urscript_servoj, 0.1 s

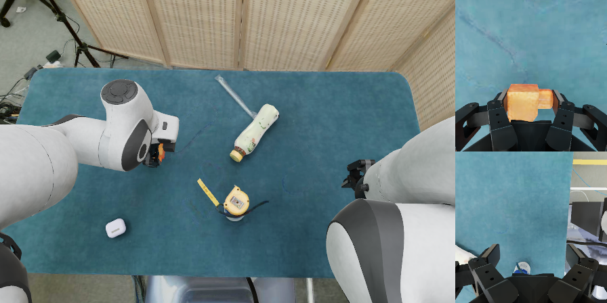R joints -1 -42 0 -154 -1 113 44, 329 -256 317, 1 -2 -100, -100 -1 -1, 85. L joints 2 19 -8 -131 6 150 38, 530 198 76, 0 0 -100, -100 4 0, 53. Camera 228 -19 855, 37 1 -93, 3 -100 0
servoj([-0.0169, -0.7259, 0.0075, -2.6875, -0.0133, 1.9719, 0.7661]) # right
rq_move(0) # right
servoj([0.0424, 0.3318, -0.1348, -2.2893, 0.0963, 2.6230, 0.6581]) # left
rq_move(95) # left

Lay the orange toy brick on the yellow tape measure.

servoj([0.0259, 0.1702, -0.1797, -2.3432, 0.0470, 2.5121, 0.6391]) # left
rq_move(214) # left
